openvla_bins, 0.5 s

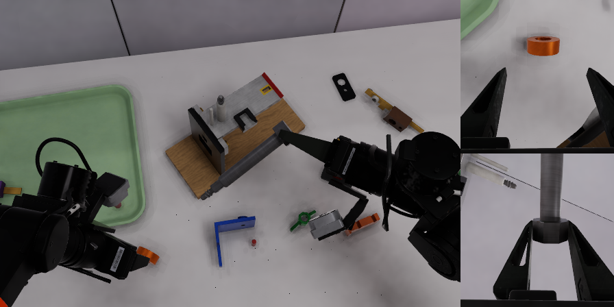R 81 -27 714, -90 -38 21, -22 -1 -97, 30. L -163 157 833, 39 24 89, 85 28 -44, 71. Camera 912, 0 -36 -93

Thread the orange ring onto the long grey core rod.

128 128 128 128 128 128 0 137 134 151 128 129 127 166
